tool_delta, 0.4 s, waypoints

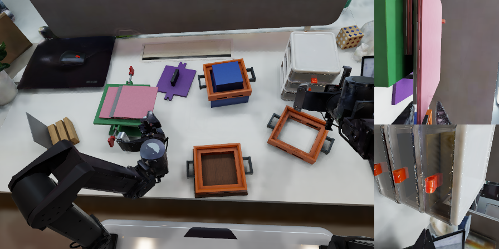R 341 586 414, 16 53 83, 10 -85 52, 0. L -178 627 382, -20 12 97, -3 -99 12, 15. Camera 742, -9 87 48, 99 11 0

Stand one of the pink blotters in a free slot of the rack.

R500500500 L500502500499500500485
